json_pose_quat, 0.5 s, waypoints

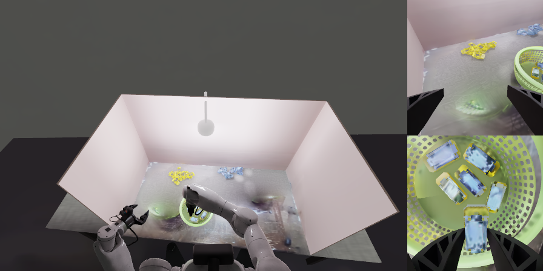R 415 135 102, 1 11 -99, -100 2 -1, 27. L 366 411 229, 76 -31 -56, -39 -92 -3, 90. Camera -52 13 1322, 68 2 -73, 1 -100 -2
{"right": {"position": [0.415, 0.135, 0.102], "rotation": [0.041, -0.701, 0.711, 0.037], "gripper": 0.027}, "left": {"position": [0.366, 0.411, 0.229], "rotation": [0.082, 0.865, -0.184, 0.459], "gripper": 0.090}}

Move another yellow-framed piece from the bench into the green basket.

{"right": {"position": [0.418, 0.152, 0.102], "rotation": [0.046, -0.685, 0.726, 0.043], "gripper": 0.014}}
